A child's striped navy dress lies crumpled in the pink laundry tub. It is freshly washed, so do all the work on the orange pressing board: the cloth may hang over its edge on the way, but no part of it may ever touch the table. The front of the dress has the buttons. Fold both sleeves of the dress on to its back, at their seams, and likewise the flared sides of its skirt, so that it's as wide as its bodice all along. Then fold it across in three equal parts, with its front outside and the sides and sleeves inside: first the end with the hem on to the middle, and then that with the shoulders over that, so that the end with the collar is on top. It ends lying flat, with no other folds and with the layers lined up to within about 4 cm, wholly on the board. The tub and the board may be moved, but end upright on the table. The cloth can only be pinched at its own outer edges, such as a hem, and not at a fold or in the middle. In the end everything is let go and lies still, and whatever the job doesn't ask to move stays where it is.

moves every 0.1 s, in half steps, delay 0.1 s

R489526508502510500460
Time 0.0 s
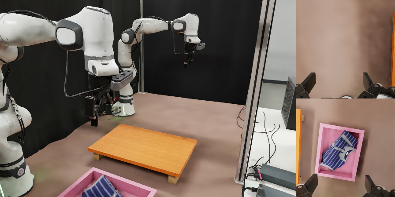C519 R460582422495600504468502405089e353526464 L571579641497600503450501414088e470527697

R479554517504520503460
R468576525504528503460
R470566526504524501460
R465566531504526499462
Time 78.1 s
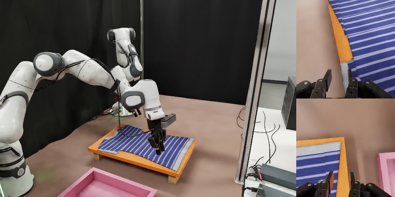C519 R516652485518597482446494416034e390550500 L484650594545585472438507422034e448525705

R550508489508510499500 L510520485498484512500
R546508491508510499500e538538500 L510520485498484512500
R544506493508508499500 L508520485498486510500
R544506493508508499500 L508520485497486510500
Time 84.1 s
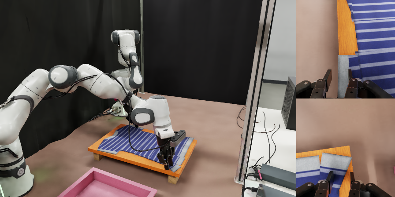C519 R526671482516598488443499418034e403565500 L485671594544587476451501413034e458528685

R510520498 L495508495
R510520498 L496508497
R510520498 L496508499
R510520498 L496508499
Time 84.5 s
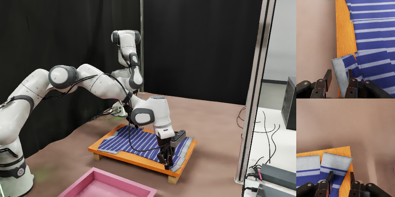C519 R526671482516598488443500418034e403565500 L485671593544587476451500413034e458528685

R510520498 L496508499
R510520498 L496508501
R509520497 L496508501
R509520497 L496508501
R509520497 L496508501
R509520497 L495508503
R509502497 L495496503
R509484497 L495486503
R509484497 L495486503
R509484497 L495486503
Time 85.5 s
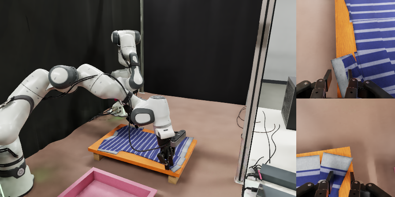C519 R526671482516598489443500418034e403565500 L485671593543587476451500413034e459528684

R506486499 L495488503
R506488501 L495488503
R504490501 L495488503
R502494500 L499490506
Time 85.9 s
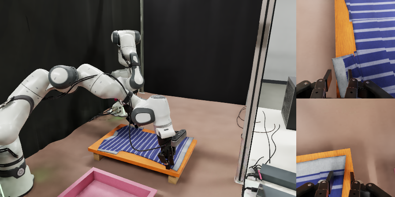C519 R527670482517598489443501418034e403565500 L484671593542588476451500413034e459528685

L503492507
R496500497 L503494509
R497500495498502502466 L502496510500500498466
R497502495498502502466 L502500510502500500466
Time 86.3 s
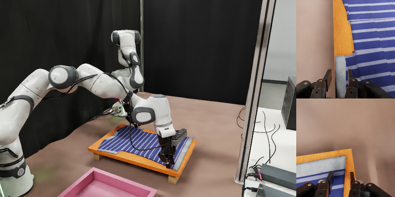C519 R527669482517598489443501418033e403565499 L484670592542587476451500413033e458528685

R499500496498502502469 L503500509502498500468
R500500498498502500480 L501500504500498500478
R500500500500502500489 L502500500500500500487
R500500500500502500489 L502502500500500500488
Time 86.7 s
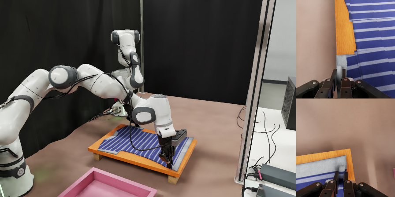C519 R527669482516598488443499418012e404565499 L484669593542588476451500413012e457528686

R500500500500502500489 L502502498500500500488
L502502498500500500488
hold
hold
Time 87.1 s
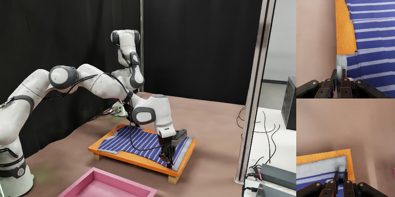C519 R527669482516598488443499418012e404565500 L484669594542588476451500413012e457528686

hold
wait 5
R501480506486496500490 L497482491513500496490
R504462511472494500490 L496462487525498494490
R507448523462492500490 L491444476536496491490
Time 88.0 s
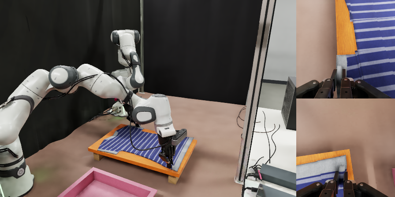C519 R527668481516598485443497418012e403565501 L484669594542588479451503413012e457528686

R511444534456490499490 L485432467538496488490
R516450541455488501490 L476434460541496486490
R520458541455486505490 L468444455543496486490
R528470543458484508490 L462464446542494490490
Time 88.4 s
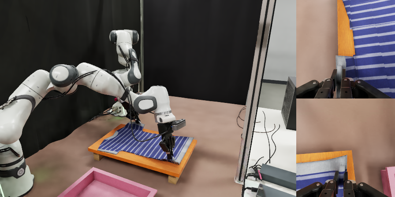C519 R528659487516593466448479417012e400568508 L484659590549587495454521414012e455528685

R533480546460482508490 L459484437540490492490
R541500551471480508490 L456512431533488495490
R542516553477478507490 L457534427527488498490
R541538549485476504490 L458560431518486499490
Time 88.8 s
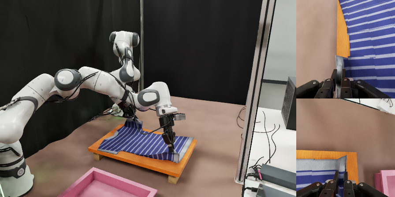C519 R531656495516586451456462419012e402576512 L480654582555583509458537417012e457531675

R540554543489474504490 L463574438510484498490
R531544525495478503523 L472560455507486495523
R524528512499484504523 L484540471505490495523
R522510503504488503522 L492520485505492495522
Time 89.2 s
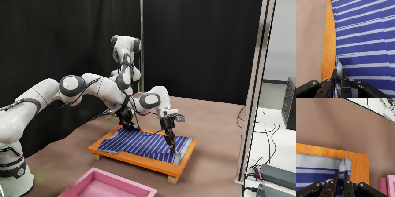C519 R533663501519582447463455418017e404584515 L476662575554583516462541417016e460538662

R520500499504490501513 L497506491503494494514
R518496499506492501500 L499500496503496494505
R516498500506492501500 L498500498501496494500
R512500502506494501500 L496504499
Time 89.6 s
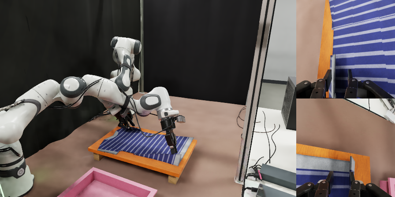C519 R535663501520582447465455418034e405585514 L476663573554582518464542417034e461541659

R508502503504496501500 L496506499
R501500504 L498506500
R497500506
R495498505
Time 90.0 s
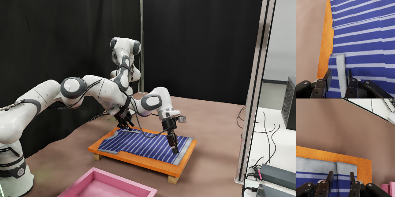C519 R537664501521583448467456416034e406586513 L475663573555581519465543417034e460541658

R495498503
R491456509 L492456499
R485416516504502501500 L480416499
R475408494512508500500 L489406521489504504500
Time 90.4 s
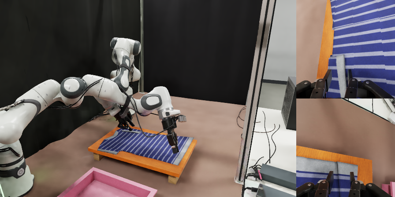C519 R537662502522583449467457416034e405584513 L475662572556581519466543416034e460541659

R460412468520514501500e464418499 L497408546482508511500
R449440434530522503500e459408492 L518430578476512514500
R440466414536526503500 L537452603469514516500
R446488427530520503500 L537472601476512514500
